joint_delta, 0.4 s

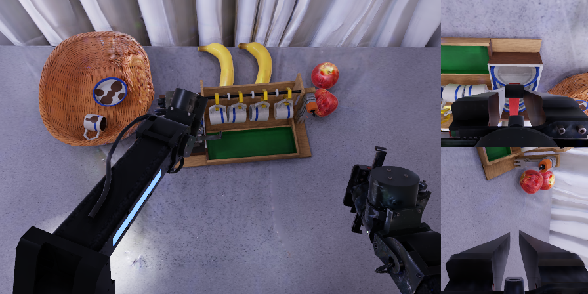R joints 3 69 40 -14 15 101, 343 -275 200, 71 -20 -68, 66 -16 74, 11. L joints -25 124 96 -38 -10 -24, 474 68 128, 43 0 -90, -2 100 -1, 26. Camera 156 18 804, 40 -5 -92, -9 -100 1

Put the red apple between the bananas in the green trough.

R442606534569415273513 L500496498491506500521
